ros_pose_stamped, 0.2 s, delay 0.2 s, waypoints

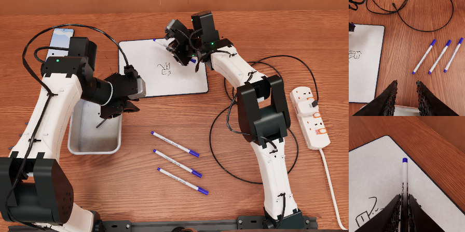R 574 23 54, 44 64 -63, 83 -56 2, 8. L 318 120 180, 3 -64 -77, -100 -7 2, 23. Camera 7 24 905, 35 -1 -93, -3 -100 0
right_pose: {position: {x: 0.5741, y: 0.0234, z: 0.0542}, orientation: {x: -0.795, y: -0.429, z: -0.383, w: 0.193}}
right_gripper: {position: 0.0081}
left_pose: {position: {x: 0.3180, y: 0.1201, z: 0.1798}, orientation: {x: 0.689, y: -0.640, z: 0.243, w: 0.238}}
left_gripper: {position: 0.0234}

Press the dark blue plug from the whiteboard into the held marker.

right_pose: {position: {x: 0.5755, y: 0.0216, z: 0.0269}, orientation: {x: -0.800, y: -0.418, z: -0.377, w: 0.207}}
right_gripper: {position: 0.0018}
left_pose: {position: {x: 0.3189, y: 0.1203, z: 0.1799}, orientation: {x: 0.689, y: -0.640, z: 0.243, w: 0.237}}
left_gripper: {position: 0.0242}
